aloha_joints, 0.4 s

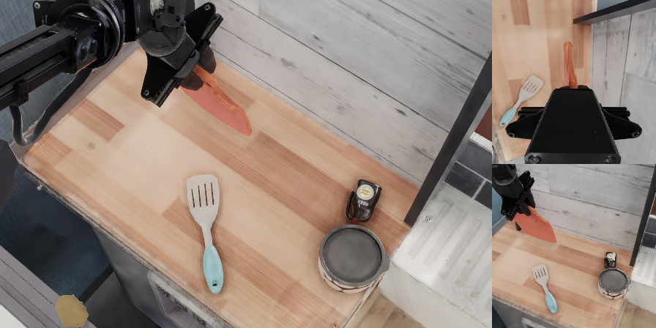R joints 22 3 31 -8 34 -62, 310 107 158, 38 2 -93, 93 -2 38, 9. Camera 41 -163 669, 38 29 -88, 62 -79 0
[0.377, 0.045, 0.549, -0.141, 0.599, -1.073, 0.17]

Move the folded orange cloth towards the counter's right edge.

[0.003, 0.156, 0.470, 0.088, 0.422, -1.642, 0.00]
